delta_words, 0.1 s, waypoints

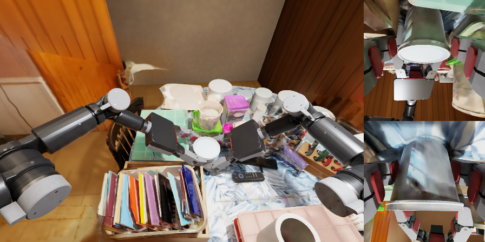R 109 690 443, -70 71 8, -13 -1 -99, 87. L 71 627 440, 74 67 11, -12 -3 99, 102. Base. Camera 720, 0 71 70, 100 1 0

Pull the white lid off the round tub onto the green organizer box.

R up 2 tipaway 0 close 10 L up 4 tipaway 0 close 14 B500500500
